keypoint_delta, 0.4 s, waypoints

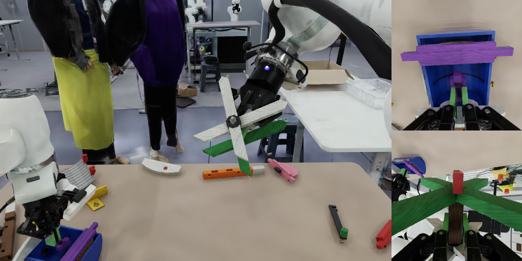R 86 280 571, -50 66 -56, 83 19 -53, 21. L -329 493 480, -2 100 0, -25 0 -97, 10. Camera 567, -1 44 90, 100 2 0

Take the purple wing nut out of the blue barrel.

R500500500517504489483496511 L537445534504500507496500490
